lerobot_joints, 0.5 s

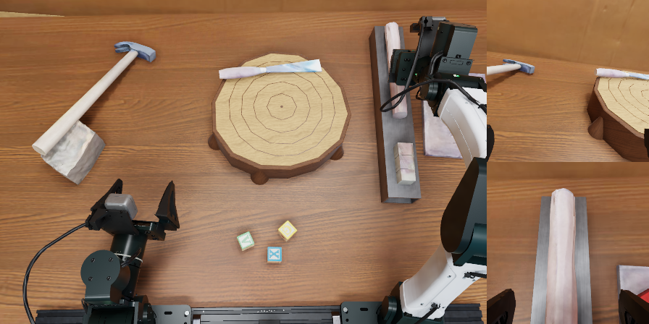R joints -9 110 80 -14 -3 -5, 522 -324 143, 71 -7 -70, -6 -100 3, 67. L joints 2 0 1 -8 9 -10, 239 222 179, 98 -15 -11, -13 -97 19, 98. Camera 32 38 900, 33 0 -94, -2 -100 -1
{"right_j1.pos": -8.6, "right_j2.pos": 110.3, "right_j3.pos": 80.0, "right_j4.pos": -14.1, "right_j5.pos": -3.1, "right_j6.pos": -5.0, "right_grip.pos": 69, "left_j1.pos": 1.6, "left_j2.pos": 0.2, "left_j3.pos": 1.4, "left_j4.pos": -7.5, "left_j5.pos": 9.4, "left_j6.pos": -10.1, "left_grip.pos": 100}

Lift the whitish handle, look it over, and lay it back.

{"right_j1.pos": -8.7, "right_j2.pos": 111.4, "right_j3.pos": 78.1, "right_j4.pos": -12.2, "right_j5.pos": -4.4, "right_j6.pos": -4.2, "right_grip.pos": 69, "left_j1.pos": 1.6, "left_j2.pos": 0.2, "left_j3.pos": 1.4, "left_j4.pos": -7.5, "left_j5.pos": 9.4, "left_j6.pos": -10.1, "left_grip.pos": 100}
